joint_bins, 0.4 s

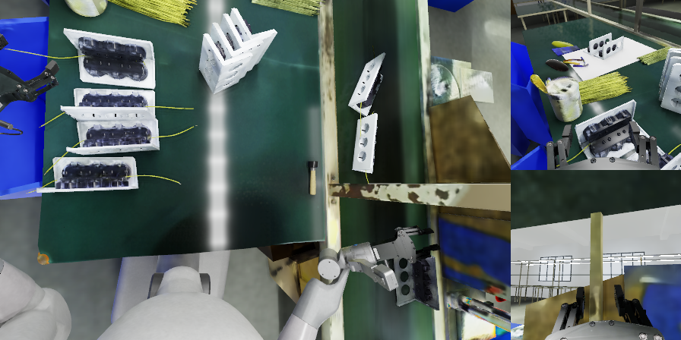R joints -32 6 30 -105 -6 -36 -43, 238 -576 238, 43 -70 58, -88 -48 7, 36. L joints 3 13 -30 -126 0 49 -48, 466 312 229, 93 -26 -25, -28 -96 -3, 70. Camera 297 37 701, 9 -28 -96, 13 -95 29

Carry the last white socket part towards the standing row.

189 139 144 160 117 171 72 130 128 128 128 128 128 128 128 255
